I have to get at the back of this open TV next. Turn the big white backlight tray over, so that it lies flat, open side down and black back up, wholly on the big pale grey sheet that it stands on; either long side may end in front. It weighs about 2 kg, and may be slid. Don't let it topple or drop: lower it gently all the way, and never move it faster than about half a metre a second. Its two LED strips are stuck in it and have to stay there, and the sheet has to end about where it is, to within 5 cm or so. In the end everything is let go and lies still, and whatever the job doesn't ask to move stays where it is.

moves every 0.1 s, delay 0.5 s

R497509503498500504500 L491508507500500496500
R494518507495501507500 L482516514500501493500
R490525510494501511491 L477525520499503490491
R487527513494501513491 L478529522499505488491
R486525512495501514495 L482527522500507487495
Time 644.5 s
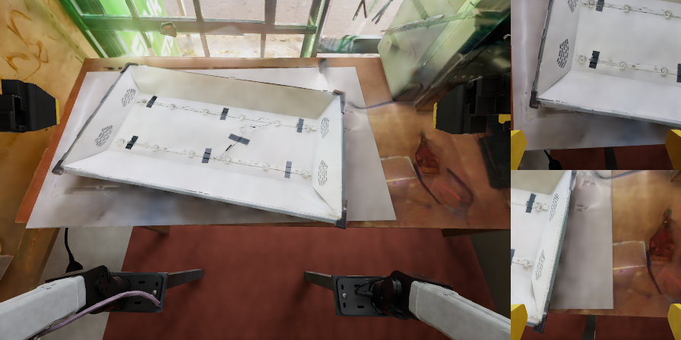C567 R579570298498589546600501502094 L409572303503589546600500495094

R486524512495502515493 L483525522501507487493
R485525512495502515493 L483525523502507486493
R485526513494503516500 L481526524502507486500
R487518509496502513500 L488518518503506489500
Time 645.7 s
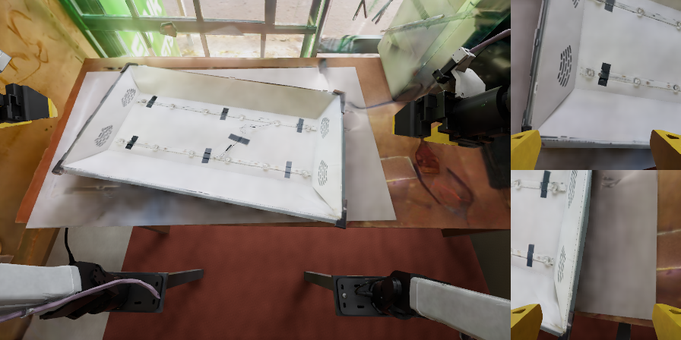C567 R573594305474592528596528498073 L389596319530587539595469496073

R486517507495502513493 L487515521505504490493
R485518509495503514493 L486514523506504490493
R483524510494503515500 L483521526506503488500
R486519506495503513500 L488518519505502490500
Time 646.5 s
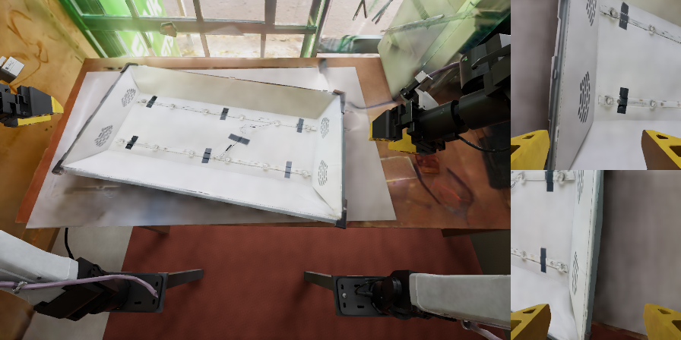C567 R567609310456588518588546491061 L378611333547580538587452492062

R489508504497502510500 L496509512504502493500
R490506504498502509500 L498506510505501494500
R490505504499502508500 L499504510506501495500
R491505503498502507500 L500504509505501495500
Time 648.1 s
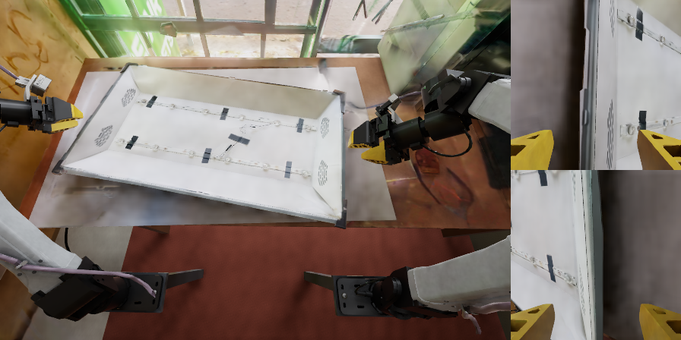C567 R561623312439579510577561481056 L376628342563569535575435492056

hold
hold
hold
hold
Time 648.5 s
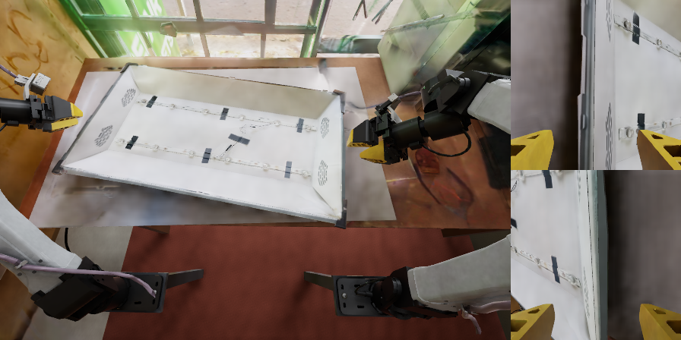C567 R560622312438577511575563480056 L376628343564568536575434490056

R491511502497498500500 L508509507497502501500
R483522505495496501500 L516518513494504501500
R478528504492494502500 L522526515491505501500
R478527503492495502500 L527530513489506501500
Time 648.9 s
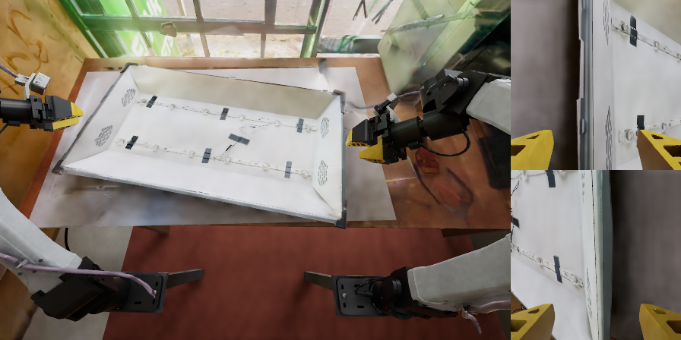C567 R560622313437577511574564481056 L377628343565566537574434489056

R482519505495496501500 L521526508489504502500
R486512507498497501500 L515521504490503502500
R492505507500498500460 L508513500492501502460
R496500509501499500460 L505509497493500502460
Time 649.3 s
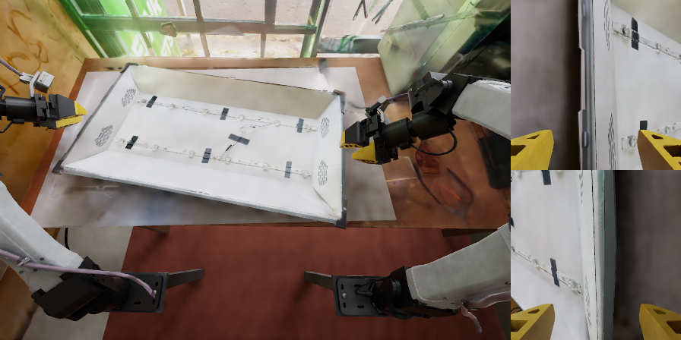C567 R556627313436576506574564481056 L379630346566567535574434486056

R498497509502500500466 L503506496494499502465
R501499508502500498477 L504505496495500501476
R501499508502500498478 L504505496495501501476
R501499508501500498478 L504505496496501502476
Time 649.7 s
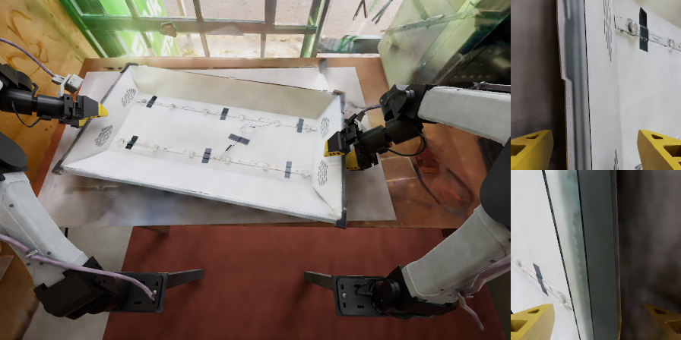C567 R549636312434575495574564479045 L386638351567569527574434485046

R501485508503500497490 L504490496498502502490
R501471508504501497490 L504477496499502501490
R502454513509501496490 L504459499504502501490
R502437516514501496490 L504442503511502501490
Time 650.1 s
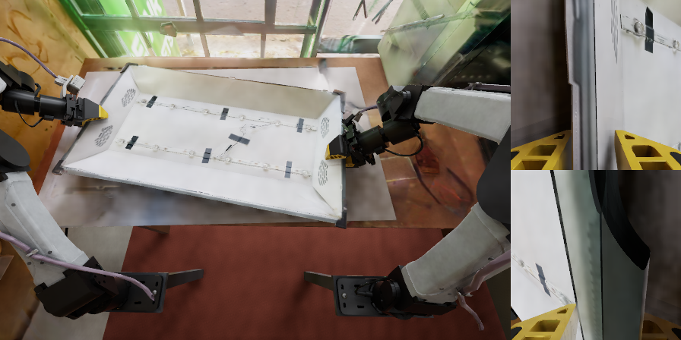C567 R548636312433574495573565480023 L386639351567569526574433488025

R503423525522501495490 L506427511520501500490
R502430526521501496490 L505429514521502501490
R502423532526501497490 L505413519528501501490
R500433528524501498490 L503416517526501503490
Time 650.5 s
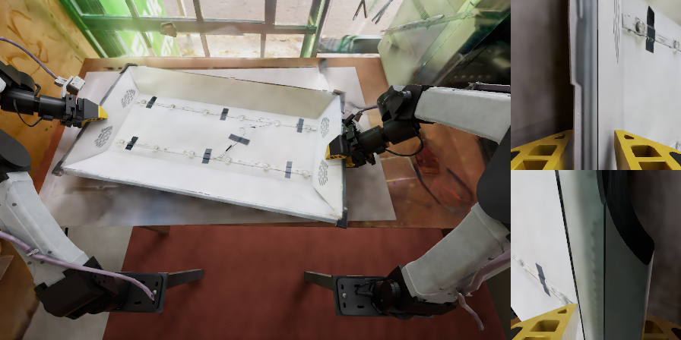C567 R548635312433574494573565481023 L386638349567570524573433491025

R499440525522501500490 L503418514524501504490
R499445521519502500490 L502421511522501505490
R499450519517502501490 L502426509520501505490
R499451519517502501490 L502428508519501505490
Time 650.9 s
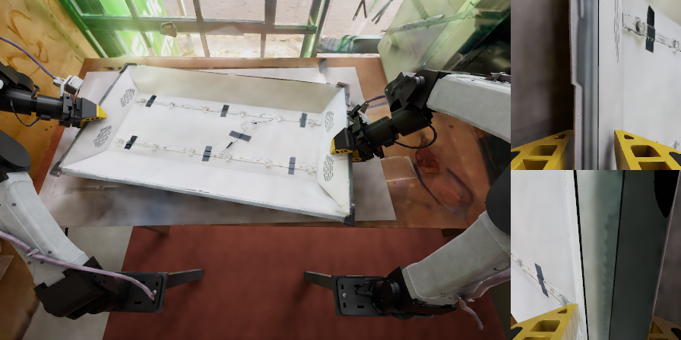C567 R550627313436577495576562484023 L387636349570567524571430492024

R499451519517502501490 L503428508519501505490
R501437529524501500490 L504414515526500504490
R501443526521501500490 L504423513523501504490
R502440530523501499490 L505422515525500503490
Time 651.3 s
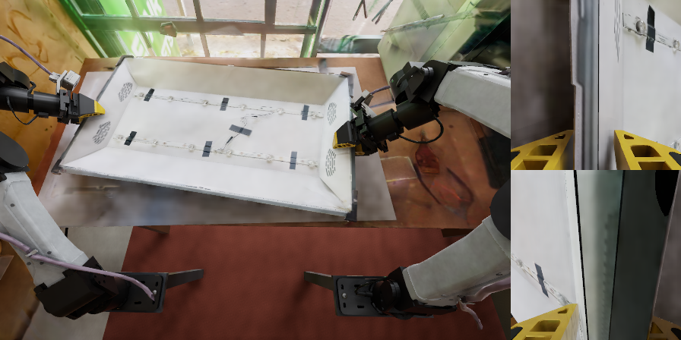C567 R550624315437578499577562487023 L387633351571565528570429489024

R504444534523500499490 L506427518526499503490
R506442542526500499490 L508427522528498503490
R507441549528499499490 L510423525530498503490
R508444551528498500490 L510421525530497503490
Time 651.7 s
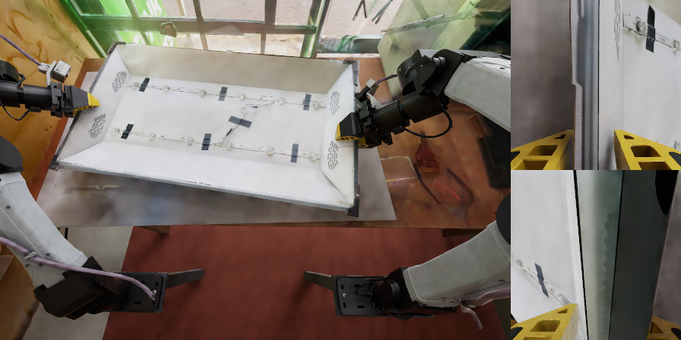C567 R550616319438578507578562495023 L387624353571561535569430482024

R508453551526498501490 L509428523527496504490
R507463550523497502490 L510436520524496505490
R506471542518498503490 L510446515519496505490
R506473542518498503490 L511449516519496505490
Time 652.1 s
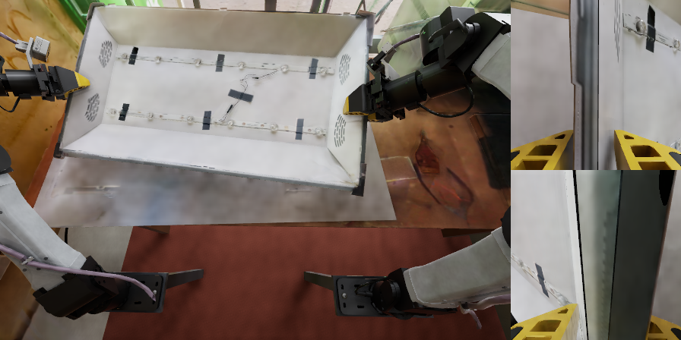C567 R552603329441578522581558510023 L388612361572548550567432469025

R507471545520498503490 L511447518521496505490
R506469542520498503490 L510444516521496505490
R507467544522497504490 L511440517522495506490
R507465546524497504490 L512439518524495506490
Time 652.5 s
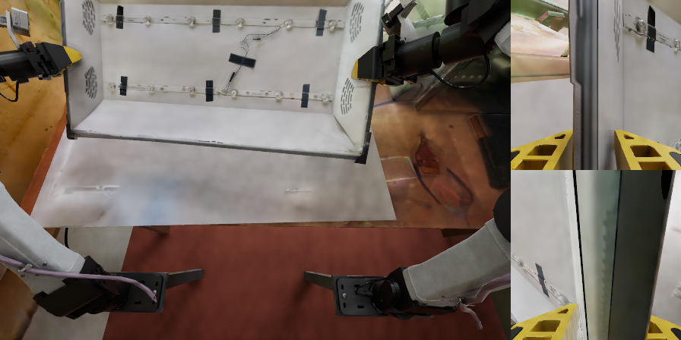C567 R554591343443572539582550527023 L390599370571531563566440456025

R507466542522497504490 L512440516523495506490
R508465542523498504490 L514443517523495505490
R509465544524498503490 L515449520524495505490
R508467539522499503490 L513455518521495504490
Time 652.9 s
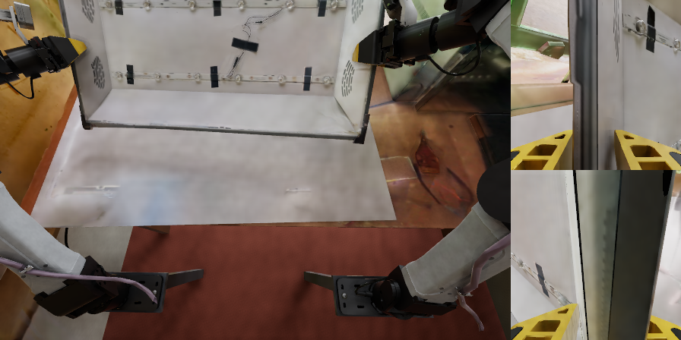C567 R556590355443568547582544537023 L391598377569520569567445449025

R510470539522499502490 L514467522521496503490
R512474543524500501490 L515478527523496502490
R510476535520501501490 L513482524519496502490
R511474533521501501490 L513480523520495502490
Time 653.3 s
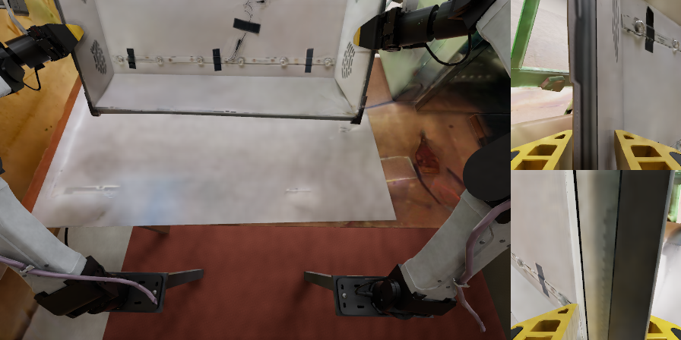C567 R558587367440557556580537548023 L392589383566507575569457443025

R511465534525501501490 L513470524525495502490
R510459537531501502490 L512462525531494503490
R510457534531501502490 L513463524531493502490
R510461525528501502490 L512469519529493502490
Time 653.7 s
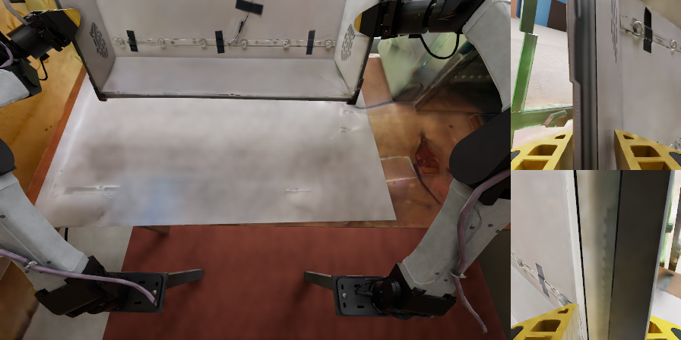C567 R560587379437545563577528557023 L394585388564493577571468437024

R508468520524502502490 L511475516527493501490
R505480512519502502490 L508487512523493500490
R503490506514503502490 L505495509520492499490
R501502503509503503490 L503505507516492498490
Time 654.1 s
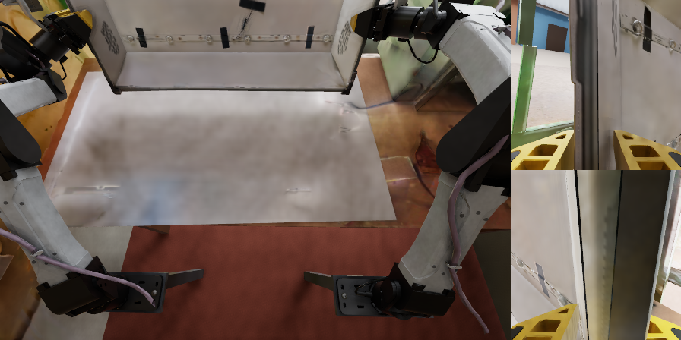C567 R562590390435532569576517563023 L396586394564480574572480433024

R500509502506503503490 L502510507514492497490
R500512502505503502490 L502512506513492497490
R500511502505503502490 L502511506512492497490
R499514502504503502490 L501517506510491497490
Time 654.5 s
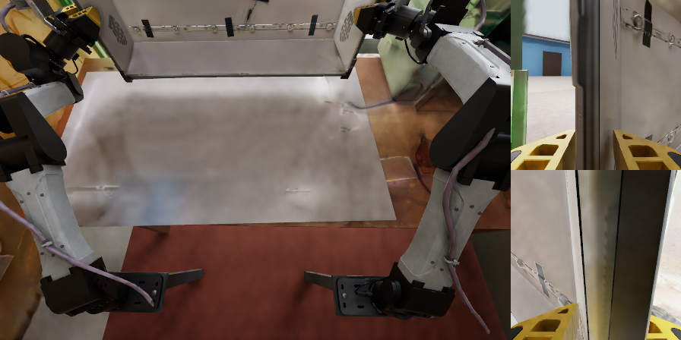C567 R565590396434517573575502566023 L398587397565468569571494430023

R499524502502504501490 L501527506508491497490
R499529501501505500490 L501532505506491497490
R499535499501506500490 L501538503504491498490
R499534496501507499490 L502538500500491499490
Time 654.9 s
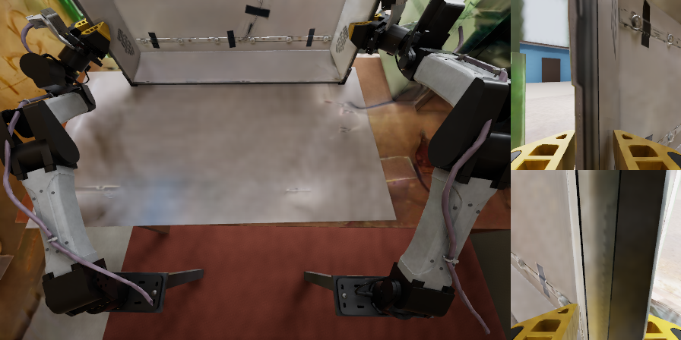C567 R565598395433513573574500567022 L399595397566465567571498429023

R500534493500508499490 L502538497497491501490
R500528492499509498490 L502533496494491502490
R500523491498508498490 L503527495494492502490
R500518491497508499490 L503521494495493502490
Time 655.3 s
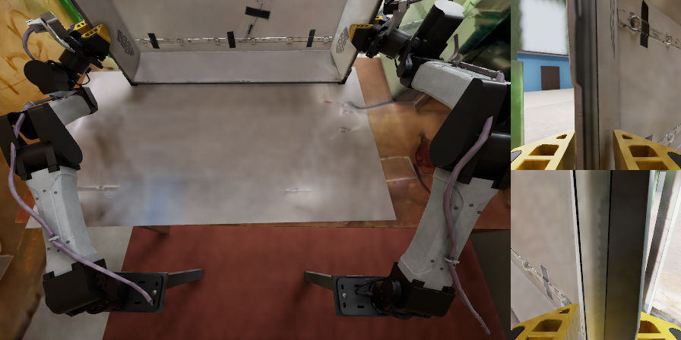C567 R565598393431506572572497570021 L399595395566462564570502429023

R500512491498508499490 L503515493497494502490
R500508494498509499490 L503510496498495501490
R500503497498508499490 L503506498499495500490
R500503500498508499490 L503506500500496499490
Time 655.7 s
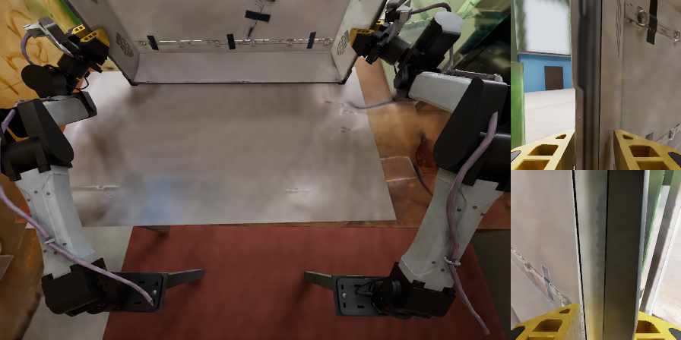C567 R565598389430500571571492570021 L398595391565463567572502431024

R500503501499508499490 L502506501500496499490
R500503502499508499490 L503506502500496499490
R500504502499508499490 L503506502500496499490
R500503502499508499490 L503506502501496499490
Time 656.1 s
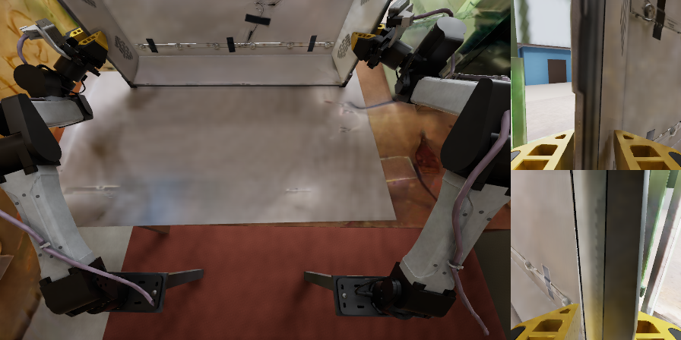C567 R565598386430500572571491570020 L398595388564467569573501432024

R500503502499508499490 L502506503501496499490
R500503502499508499490 L502506503501496499490
R500503504499508499490 L503506503501496499490
R500503505499508500490 L503506503501495499490
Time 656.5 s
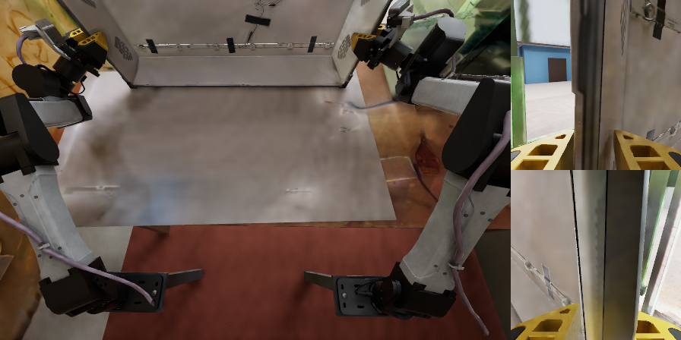C567 R565598385430500572571491570020 L398595388564467569574501432024

R500503505499508500490 L503506503501495499490
R500504505499508500490 L502506503501495499490
R500504505499508500490 L503506503501495499490
R500503505499508500490 L503506503501496499490
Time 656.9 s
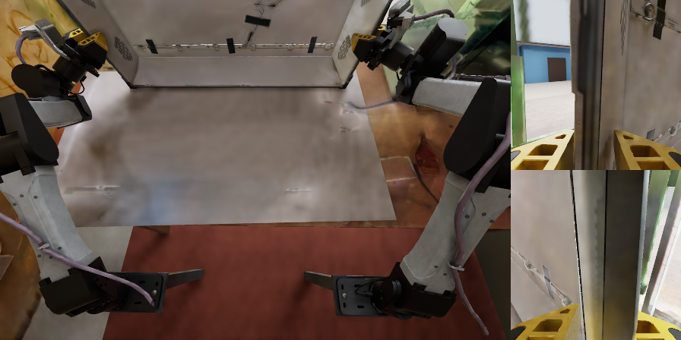C567 R565598385430500572571491569020 L398595388564468569573501432024

R500503506499508500490 L501505501501495499540
R500504506499508500490 L499505499501495499540
R500503506499508500490 L498505499500496498540
R501503507500507500490 L492506501497495495519
R503503507500507500490 L485510496494495493512
R505503507500507500490 L479511490491494492500
R506504504501506500490 L473511482487494491500
R507505502503506500490 L464509476486493492500
